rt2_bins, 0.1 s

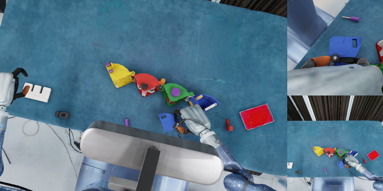R 319 -114 111, -29 46 -84, 82 57 3, 17, tips 3 103 107, -8 119 132, -13 79 74, -29 85 66, -47 88 59. L 332 440 226, 47 -38 -80, 88 23 40, 30, tips -2 101 114, 15 130 135, 23 76 92, 36 81 76, 55 87 71. Camera 216 -5 1103, 18 4 -98, 23 -97 0

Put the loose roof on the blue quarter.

0 139 116 141 127 128 132 255 128 128 128 128 128 128 128 128 128 128 128 128 128 128 128 128 128 128 128 128 128 166 128 128 128 128 128 128 128 128 128 128 128 128 128 128 128
